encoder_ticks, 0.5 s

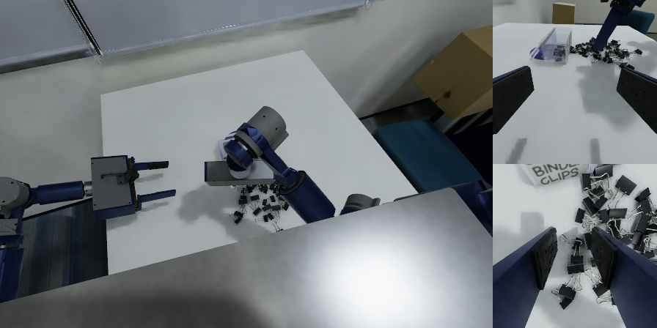R joints -74 109 50 -102 -21 114 45, 419 -75 56, 32 -7 -95, -21 -98 0, 34. L joints -94 -86 98 -103 -70 81 69, 464 124 85, 11 -93 -35, -99 -12 0, 86. Torso joints 495. Base. Head -14 58. Camera 117 -14 655, 51 -13 -85, -24 -97 0
1204,3291,2615,884,1804,3348,2555,34,981,1069,3165,873,1251,2972,2831,86,495,0,0,2048,1888,2708

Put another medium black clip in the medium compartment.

1169,3292,2571,872,1769,3345,2604,35,981,1069,3165,873,1251,2972,2831,86,495,0,0,2048,1889,2707
